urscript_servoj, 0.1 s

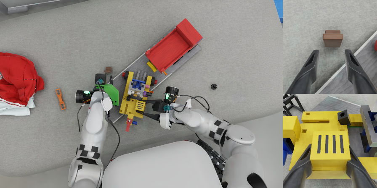R joints -32 -28 65 19 32 16 -13, 249 -9 51, 39 86 -32, 90 -43 -7, 30. L joints -34 9 -30 30 -21 6 26, 365 81 46, 74 -24 -63, -30 -95 1, 28. Camera 204 9 1023, 9 -3 -100, -22 -97 1
servoj([-0.5515, -0.4832, 1.1318, 0.3344, 0.5539, 0.2789, -0.2185]) # right
rq_move(70) # right
servoj([-0.5893, 0.1524, -0.5208, 0.5188, -0.3720, 0.0988, 0.4543]) # left
rq_move(83) # left

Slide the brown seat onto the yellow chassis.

rq_move(255) # right
servoj([-0.6023, 0.1437, -0.5224, 0.5485, -0.3716, 0.0914, 0.4392]) # left
rq_move(91) # left
